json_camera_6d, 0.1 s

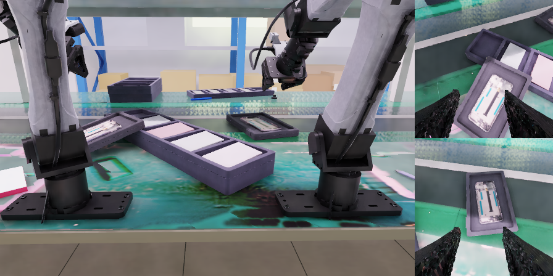R 191 -148 758, -14 39 91, 98 -5 18, 57. L -341 -169 676, 23 44 87, 94 13 -32, 62. Camera 263, 0 -95 -32
{"right": {"position": [0.191, -0.148, 0.758], "rotation": [-0.117, -0.918, 0.378, 0.983, -0.052, 0.179], "gripper": 0.057}, "left": {"position": [-0.341, -0.169, 0.676], "rotation": [0.253, -0.890, 0.379, 0.939, 0.132, -0.318], "gripper": 0.062}}

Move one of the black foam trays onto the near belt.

{"right": {"position": [0.174, -0.141, 0.791], "rotation": [-0.135, -0.912, 0.387, 0.980, -0.066, 0.186], "gripper": 0.056}, "left": {"position": [-0.344, -0.156, 0.684], "rotation": [0.326, -0.874, 0.360, 0.887, 0.152, -0.436], "gripper": 0.060}}
